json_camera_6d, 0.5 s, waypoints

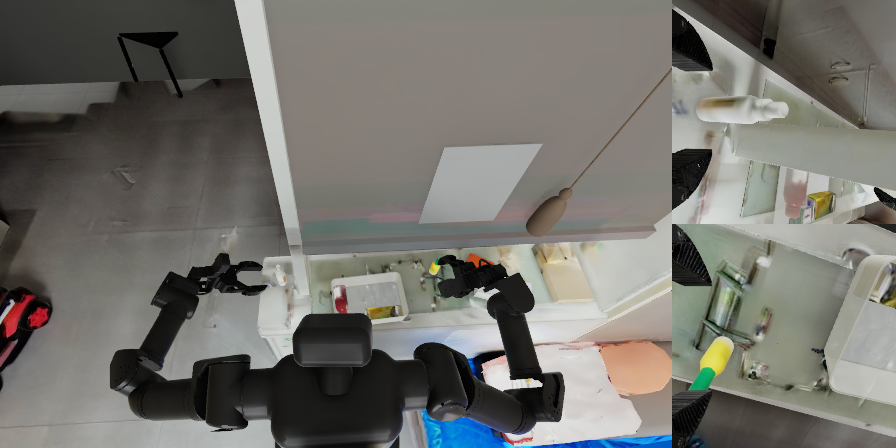R 383 185 1326, -25 14 96, -34 -94 5, 90. L -264 192 1351, 80 6 59, 31 80 -51, 69. Camera 1331, 0 -53 -85
{"right": {"position": [0.383, 0.185, 1.326], "rotation": [-0.907, 0.317, -0.278, -0.342, -0.938, 0.048], "gripper": 0.090}, "left": {"position": [-0.264, 0.192, 1.351], "rotation": [0.504, -0.595, -0.625, 0.314, 0.801, -0.509], "gripper": 0.069}}

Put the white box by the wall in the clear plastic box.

{"right": {"position": [0.586, 0.200, 1.330], "rotation": [-0.937, -0.285, -0.204, 0.209, -0.921, 0.329], "gripper": 0.105}, "left": {"position": [-0.263, 0.192, 1.351], "rotation": [0.504, -0.595, -0.626, 0.314, 0.801, -0.509], "gripper": 0.070}}
